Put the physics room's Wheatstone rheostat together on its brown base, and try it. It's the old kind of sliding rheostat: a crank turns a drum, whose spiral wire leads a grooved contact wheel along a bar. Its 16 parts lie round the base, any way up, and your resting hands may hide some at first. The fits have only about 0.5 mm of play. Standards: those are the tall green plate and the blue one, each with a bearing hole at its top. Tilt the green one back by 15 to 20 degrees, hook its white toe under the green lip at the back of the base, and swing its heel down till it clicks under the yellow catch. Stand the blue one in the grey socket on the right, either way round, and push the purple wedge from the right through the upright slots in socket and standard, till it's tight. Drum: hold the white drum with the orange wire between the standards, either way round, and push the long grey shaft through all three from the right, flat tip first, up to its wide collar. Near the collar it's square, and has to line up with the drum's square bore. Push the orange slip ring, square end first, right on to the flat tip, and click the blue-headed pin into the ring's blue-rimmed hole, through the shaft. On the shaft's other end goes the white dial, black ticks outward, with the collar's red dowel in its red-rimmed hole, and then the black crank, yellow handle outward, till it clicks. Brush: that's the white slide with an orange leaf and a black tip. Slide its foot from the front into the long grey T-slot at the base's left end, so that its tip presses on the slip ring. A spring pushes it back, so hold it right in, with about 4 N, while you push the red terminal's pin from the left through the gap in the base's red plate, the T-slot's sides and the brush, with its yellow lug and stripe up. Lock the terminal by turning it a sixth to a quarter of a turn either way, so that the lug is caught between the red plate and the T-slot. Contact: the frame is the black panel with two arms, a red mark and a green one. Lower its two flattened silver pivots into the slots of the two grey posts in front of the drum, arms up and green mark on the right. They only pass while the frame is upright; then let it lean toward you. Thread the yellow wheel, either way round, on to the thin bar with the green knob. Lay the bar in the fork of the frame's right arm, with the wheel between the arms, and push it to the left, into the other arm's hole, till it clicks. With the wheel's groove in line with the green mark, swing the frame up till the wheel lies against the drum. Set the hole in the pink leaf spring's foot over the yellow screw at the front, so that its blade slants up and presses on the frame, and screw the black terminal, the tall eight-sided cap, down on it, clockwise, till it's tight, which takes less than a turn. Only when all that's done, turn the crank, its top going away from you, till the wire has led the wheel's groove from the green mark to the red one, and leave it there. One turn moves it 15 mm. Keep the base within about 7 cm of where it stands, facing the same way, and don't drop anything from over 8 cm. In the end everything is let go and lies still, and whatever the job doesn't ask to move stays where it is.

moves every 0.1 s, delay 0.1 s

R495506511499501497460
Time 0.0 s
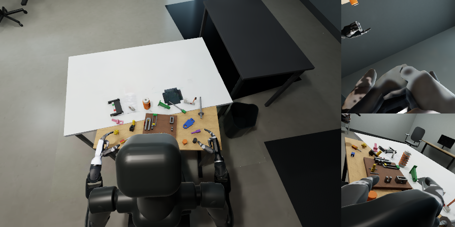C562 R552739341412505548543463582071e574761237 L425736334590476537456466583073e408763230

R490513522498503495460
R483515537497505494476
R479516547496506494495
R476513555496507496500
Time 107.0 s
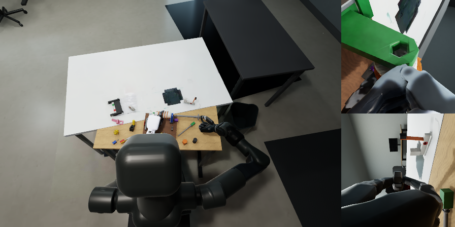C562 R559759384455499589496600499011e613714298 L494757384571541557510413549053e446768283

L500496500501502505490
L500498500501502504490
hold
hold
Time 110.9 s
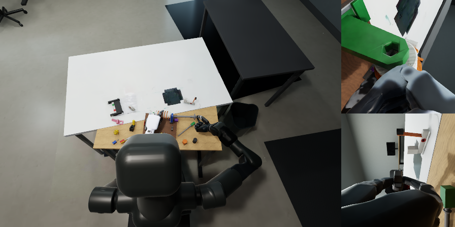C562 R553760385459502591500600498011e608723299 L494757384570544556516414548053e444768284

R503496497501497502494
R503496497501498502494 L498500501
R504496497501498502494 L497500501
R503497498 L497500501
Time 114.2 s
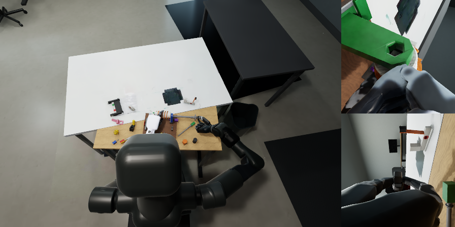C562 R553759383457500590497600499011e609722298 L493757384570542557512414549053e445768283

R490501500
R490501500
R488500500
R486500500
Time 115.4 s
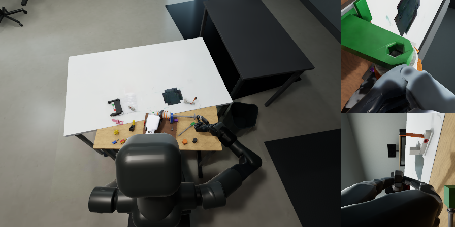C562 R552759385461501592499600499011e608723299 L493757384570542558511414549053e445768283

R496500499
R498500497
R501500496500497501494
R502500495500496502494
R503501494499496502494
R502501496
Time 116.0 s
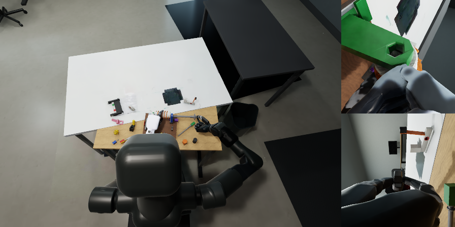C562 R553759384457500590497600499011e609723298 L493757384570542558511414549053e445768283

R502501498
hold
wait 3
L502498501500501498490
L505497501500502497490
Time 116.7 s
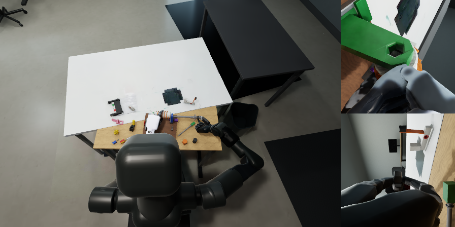C562 R553759384456500590497600499011e609722298 L493757384571542557511414549053e445768283

L505498500
L503498500
L502497500
L502498500
L502498500
L502498500
L502498500
L501498500
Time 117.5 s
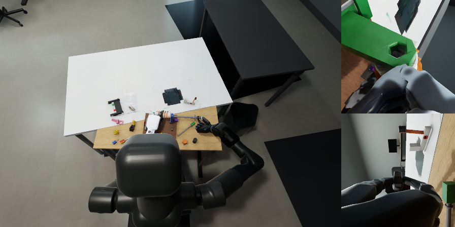C562 R553759383456500590497600499011e609722298 L494757384572541556510414549053e446768283

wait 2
R498500501
R496500501501500500494
R495499502
R493500502
R491500502
R490500501
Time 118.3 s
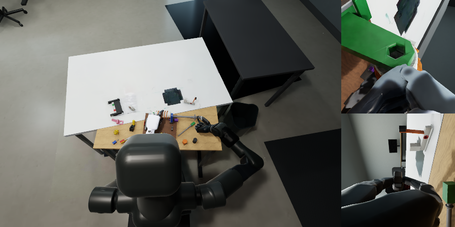C562 R553759384457500590497600499011e609723298 L493757385572540557509414550053e446768283

R488499501 L502500499
R486499501e493509503 L502500499
R485498501e493509504 L502500499
R482499500 L502500499
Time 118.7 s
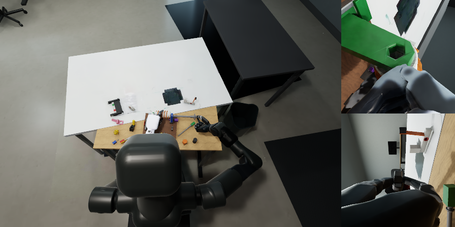C562 R553759385459500591499600499011e608724299 L493757385571540557509414550053e446768283

R480500498501498502494 L502500499
R479499498501497503494 L502500499
R500500500500500500494 L502500499
R500500500 L502500499
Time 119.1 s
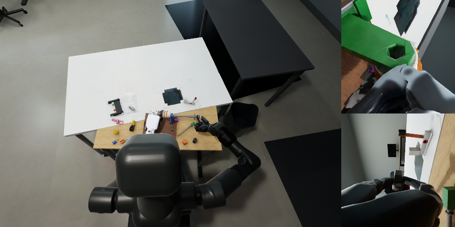C562 R553760386461500592500600500011e607725299 L493757385571540557509414550053e446768283

R498500500 L502500499
R496500500
R496499499
R498498498501499502494
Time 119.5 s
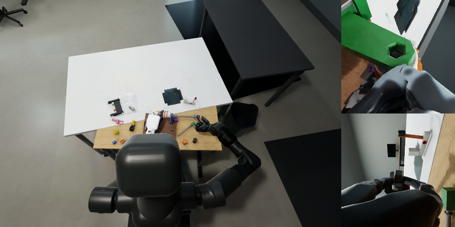C562 R553760386461501592500600499011e607725299 L494757384572541557510414549053e446768283

R499497496501498503494
R501497494501497503494
R502497493500496503494
R501497496500498502494
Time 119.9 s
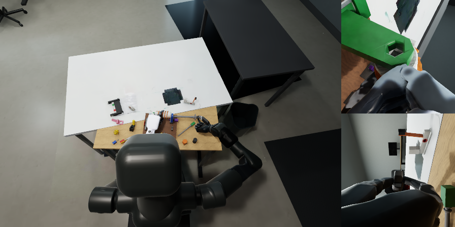C562 R553760384458500591498600499011e608724298 L494757384572540556510413549053e446768283

R501497499
R501497500
R500497501
R500497501
R500497501
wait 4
L499500499500500501490
L499500498501501503490
L499500497501501505490
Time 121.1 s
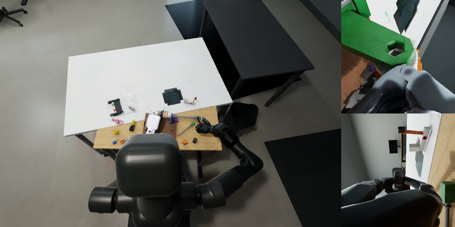C562 R553760383457499590497600499011e609724297 L494757384572541556511413549053e445768283

L498501496500501505490
L498502497500501503490
L498502498
L498503499
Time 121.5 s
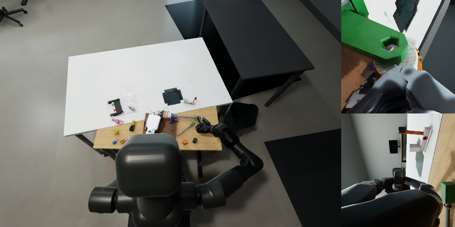C562 R553759383457499590497600500011e609724297 L494756384571543556514414548053e444768283

L498503499
L498503499
L498503499
L499502500
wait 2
R498500500
R496499500501499499494
R494498500
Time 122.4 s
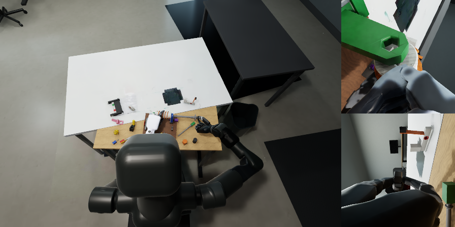C562 R553759383457499590497600500011e609724297 L494756383571543556515414548053e444768283

R492498500501499498494
R491500500
R490501500
R490502499
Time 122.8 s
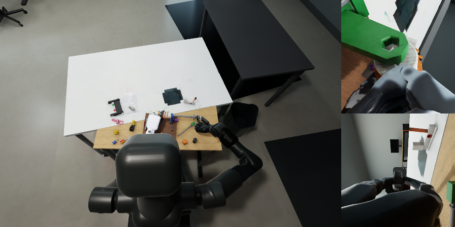C562 R551758384457498590498600501011e608724298 L494756383571543556515414548053e444768283

R490502499
R491502499
R490502500
R490502500
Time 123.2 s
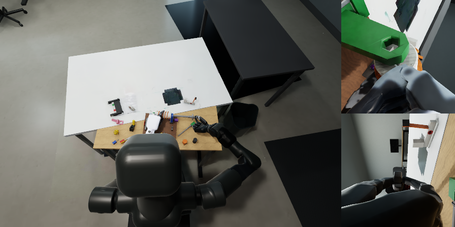C562 R548758384457498590498600501011e607725299 L494756383571543556515414548053e444768283

R491502500
R491502500
R491503500
R491503500
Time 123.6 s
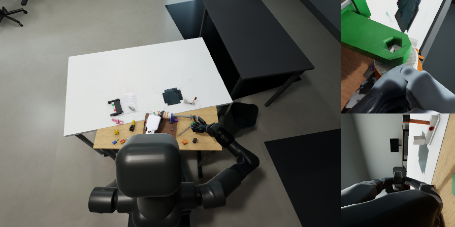C562 R545758384457498590498600501011e605726300 L494757383571544555515414548053e444768283

R492503500
R491502500
R492502499
R492503500
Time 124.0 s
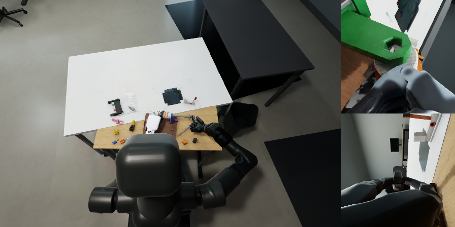C562 R543758384457498590498600501011e604727301 L494757383571544555515414548053e444768283

R491503500
R492503500
R491503500
R490503499
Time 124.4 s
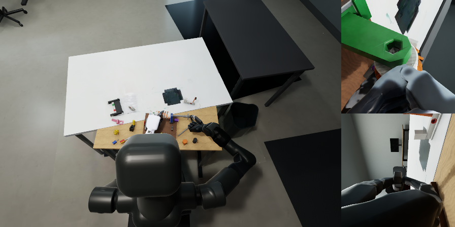C562 R541758385457498590498600501011e603728303 L493757384570544556515414549053e444768283

R490502499
R489502500 L502500498
R488502500 L502500498
R488502499 L502499499
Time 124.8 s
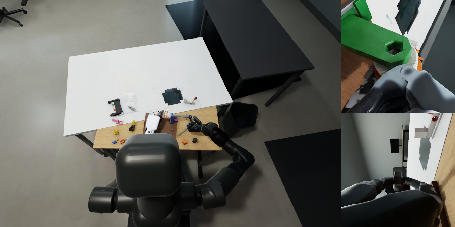C562 R538758385457498590498600501011e601728304 L493757383570544556515414548053e444769283

R488502499 L502499499
R489502499
R490502500
R490502500
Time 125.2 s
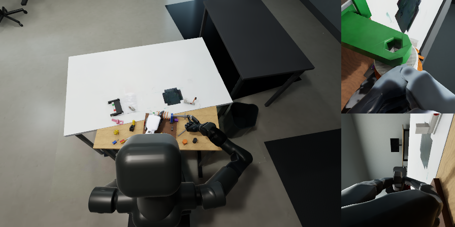C562 R535758385457498590498600501011e599729305 L494757383571544556515414548053e444769283

R489502500
R490502499
R490503499
R490503499
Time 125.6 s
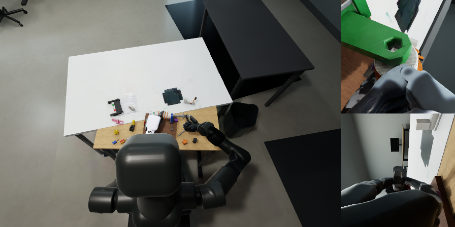C562 R533758385457497590497600502011e598730307 L494757383571544556515414548053e444769283

R491503499
R490503500
R490503500
R490502499
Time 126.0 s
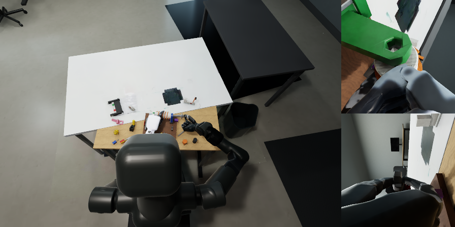C562 R530758386457498590497600502011e596731308 L494757383571544556515414548053e444769283

R491503499
R491503500
R491503500
R491503500
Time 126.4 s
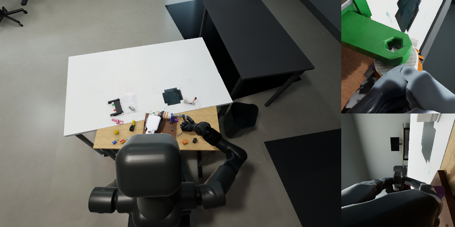C562 R527758386457497590497600502011e594732309 L494757383571544556515414548053e444769283

R491502500
R491502500
R492502500
R492503499
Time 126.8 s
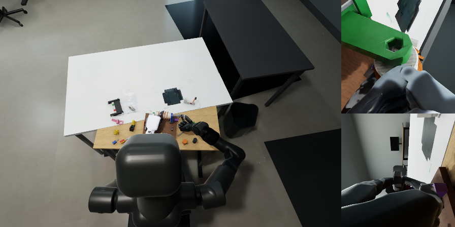C562 R525758386457498590497600501011e592732310 L494757383571544556515414548053e444769283

R492502500
R491502499
R500500500500500500494
R500500500
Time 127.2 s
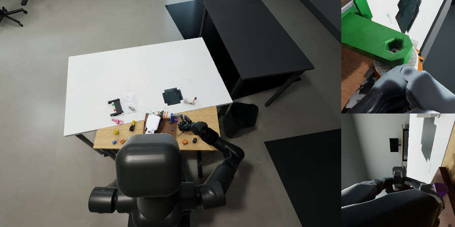C562 R524758386458498591498600501011e592732311 L493757383570544556515414549053e444769283

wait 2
R498503498500499499494
R496505498500498498494
R496505498 L501500500
R495504499 L501501501
R495504498 L501501499
R495504497 L501501498
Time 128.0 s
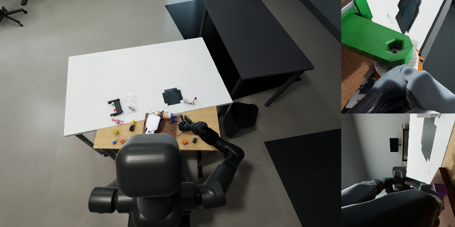C562 R524758387458498591499600501011e592732311 L493757383570544556515414549053e444769283

R496503496 L501500497
R495502495 L501497497
R496501496 L501496498
R495501497 L501494498
R496501499 L501495500
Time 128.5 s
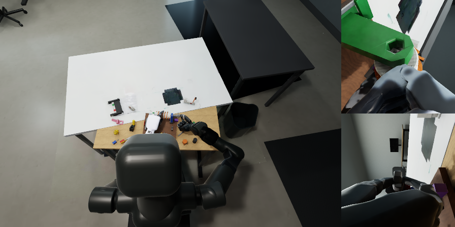C562 R524758386458498591499600502011e592732311 L493757383570545555515414549053e444769283

R496501500 L501495502
R496501500 L501498500
R496502501 L501503497
R496504500 L501501496
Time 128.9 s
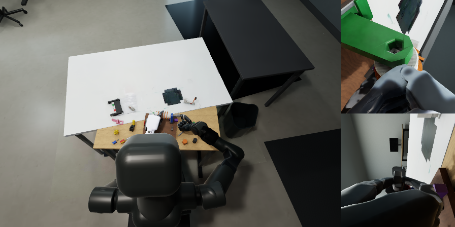C562 R524758387458498591499600502011e592732311 L493757383570544556515414549053e444769283

R496505499 L501497496
R495504497 L501495497
R494504495 L502494498
R495503495 L502494500
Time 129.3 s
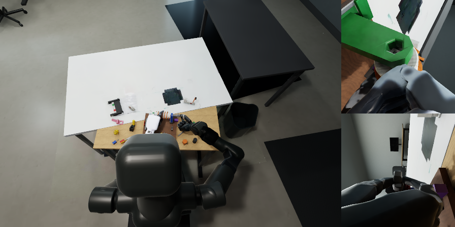C562 R524758387457498590499600502011e592732311 L493757383570545556515415550053e444769283

R496502495 L502494503
R496501496 L502496504
R496500497 L501500504
R497502498 L499500501
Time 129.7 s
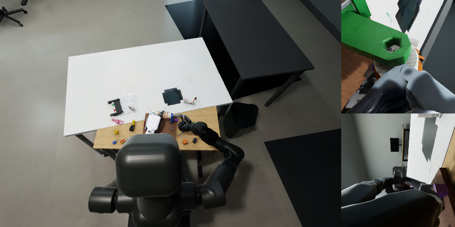C562 R524758386458497591499600502011e592732311 L494757383571544555516414548053e444768283

R497504499 L498501498
R497504499 L498501499
R497504499
R497503498
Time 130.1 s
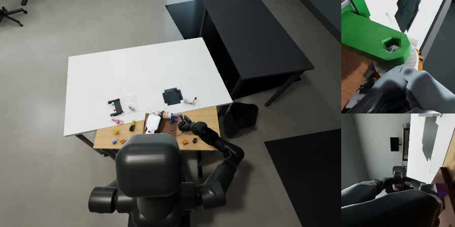C562 R524758386457498590499600502011e591732311 L494757383571544556515414548053e444768283

R497503498
R497504498
R498504498
R498503498
R499503498
R499502499
R496502499
R493502500
R492502500
R491502500 L502499499
R491501500 L503499499
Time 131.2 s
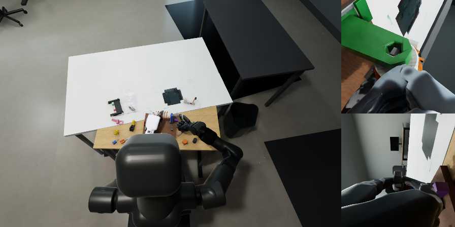C562 R522758387457498590499600502011e590733312 L493757384570544556515414549053e443769283

R490501500 L503499499
R489500499 L503499498
R488500499 L503498498
R490500499 L503498499
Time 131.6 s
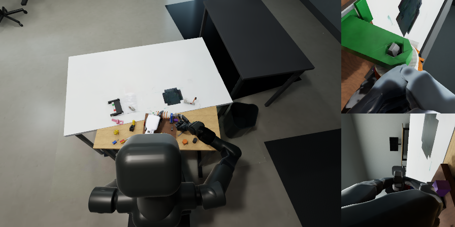C562 R520759387457498590500600502011e588733313 L493757384570544556515414549053e443769283

R490500499 L504498499
R490500500 L504499498
R489500500 L503499498
R489500500 L503499498
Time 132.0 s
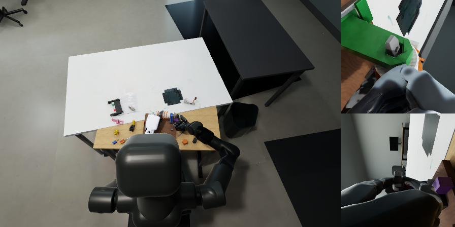C562 R518759387457498590500600502011e587734314 L493757384570544556515414549053e443769283

R500500500500500500494 L503498499
R500500500 L504498499
L504498499
L504499498
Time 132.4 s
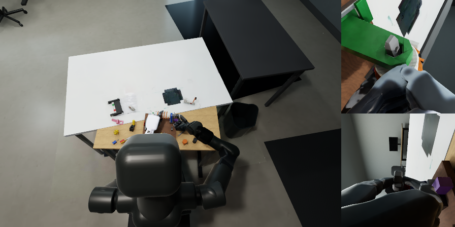C562 R518759387457498590501600502011e586734314 L492757384570544556515414549053e443769283

L503499498
L502500499500500500524
L500500500500500500524
L500500500500500500517
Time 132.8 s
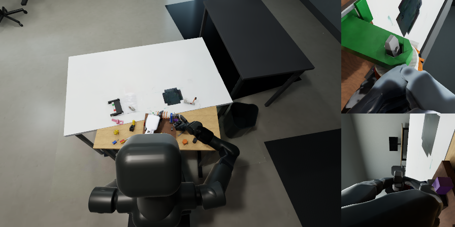C562 R518759387457498590501600502011e586734314 L494756383571543556515413548064e443769283

L495506502499498501505
L492506501
L491504499
L490504499
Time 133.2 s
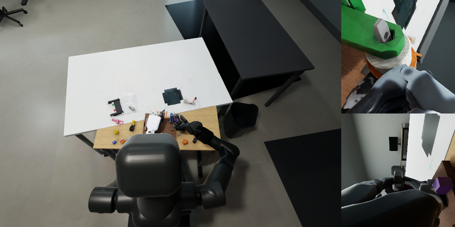C562 R518759387457498590501600502011e586734314 L495754382572542556515412546066e444769283

L490506499498498501500
L490506499497498501500
L489507500497498501500
L489506499498498501500
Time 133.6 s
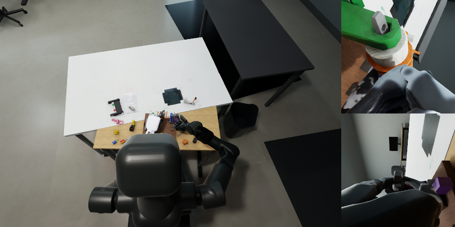C562 R518759387457498590501600502011e586734314 L494753380572541556515412546066e443769281

L489506498498498502500
L489507499497498502500
L489506499497498501500
L489506499498498501500
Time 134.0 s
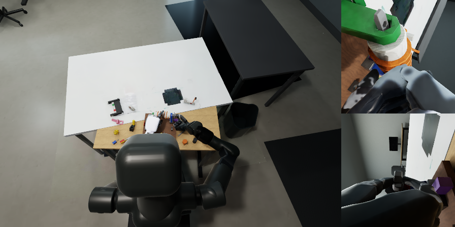C562 R518759387457498590501600502011e586734314 L493752378572541556515412546066e442770280

L490506500498498501500
L490507500497498502500
L489506498497498502500
L489506499498498501500
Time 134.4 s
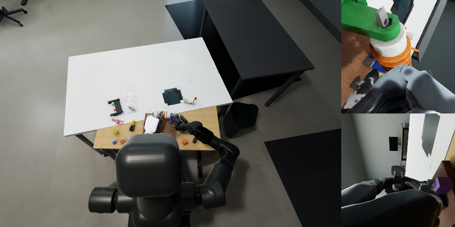C562 R518759387457498590501600502011e586734314 L492751377572542556515413546066e441770278

L491508501498498501500
L492509503497498501500
L493508504498498501500
L493508504498498501500
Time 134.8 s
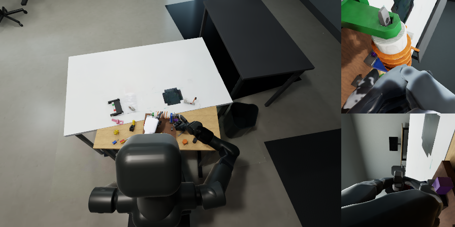C562 R518759387457498590501600502011e586734314 L491751376572542556515413546066e441770277

L493508504498498501500
L494506503
L496504502
L497502502
L498501501
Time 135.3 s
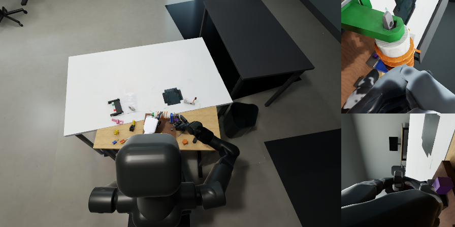C562 R518759387457498590501600502011e586734314 L490752377571543556515413547066e440770277

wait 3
R498500499
R496500499
R496501500496500500494
R496503501492501501494
R495502499491500501494
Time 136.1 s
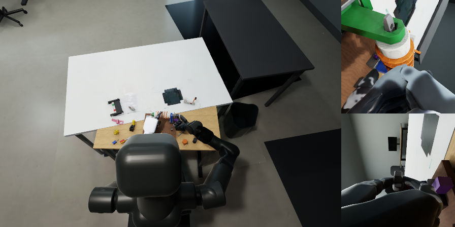C562 R518759387457502590500600498011e586733315 L490752377571543556515413547066e440770277

R495502497492500501494
R495500496494500501494
R495499496495500502494
R497498498497500501494e502491506
